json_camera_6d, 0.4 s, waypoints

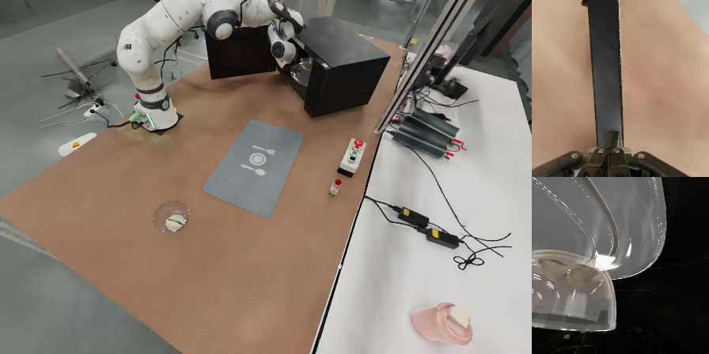R 220 -742 1367, 45 -36 82, -88 -29 36, 16. L -140 -793 1159, -6 59 80, -31 -77 55, 0. Camera 772, 6 -59 -80
{"right": {"position": [0.220, -0.742, 1.367], "rotation": [-0.109, 0.887, 0.449, -0.885, -0.293, 0.362], "gripper": 0.016}, "left": {"position": [-0.140, -0.793, 1.159], "rotation": [-0.948, 0.220, -0.232, -0.314, -0.774, 0.549], "gripper": 0.000}}

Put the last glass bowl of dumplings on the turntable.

{"right": {"position": [0.213, -0.738, 1.353], "rotation": [-0.093, 0.874, 0.476, -0.882, -0.294, 0.368], "gripper": 0.025}, "left": {"position": [-0.140, -0.791, 1.166], "rotation": [-0.948, 0.219, -0.231, -0.313, -0.780, 0.541], "gripper": 0.000}}
